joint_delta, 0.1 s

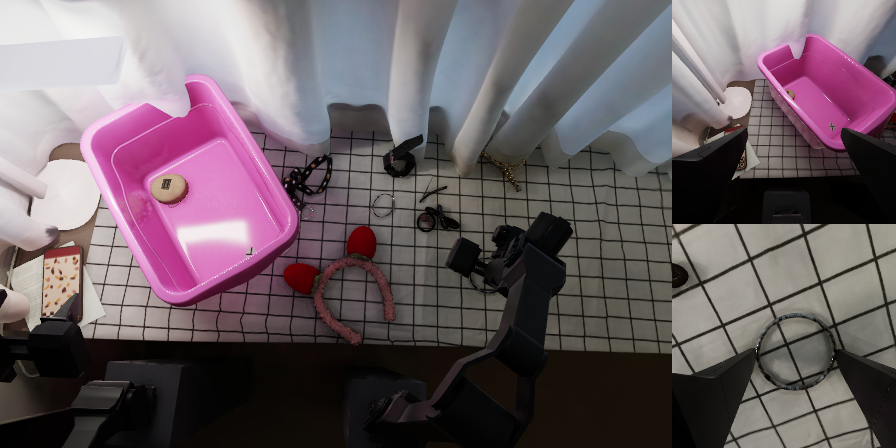R joints -35 102 60 -38 -2 -11, 280 -417 13, 16 -6 -99, -40 -92 0, 70. L joints 2 45 85 -84 1 1, 153 231 339, 73 1 -68, 1 -100 0, 86. Camera 121 -125 859, 28 1 -96, 6 -100 0

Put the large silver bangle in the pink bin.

R496498499497499496459
